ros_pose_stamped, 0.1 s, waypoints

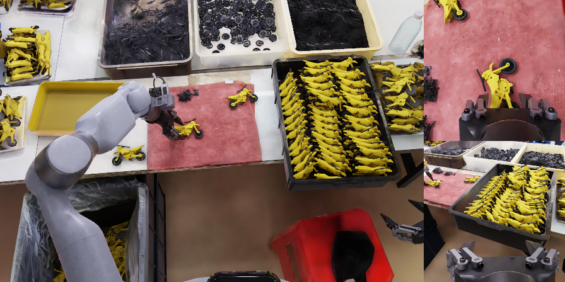R 295 -447 207, 74 31 -59, 39 -92 0, 90. L 648 145 24, 13 -39 -91, -99 -7 -11, 55. Camera 21 28 1145, 46 1 -89, -2 -100 -2
right_pose: {position: {x: 0.2948, y: -0.4468, z: 0.2070}, orientation: {x: -0.875, y: -0.177, z: -0.443, w: 0.088}}
right_gripper: {position: 0.0898}
left_pose: {position: {x: 0.6479, y: 0.1450, z: 0.0238}, orientation: {x: 0.708, y: -0.674, z: 0.184, w: 0.100}}
left_gripper: {position: 0.0550}

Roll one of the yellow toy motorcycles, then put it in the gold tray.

left_pose: {position: {x: 0.6509, y: 0.1430, z: 0.0198}, orientation: {x: 0.709, y: -0.673, z: 0.188, w: 0.097}}
left_gripper: {position: 0.0559}
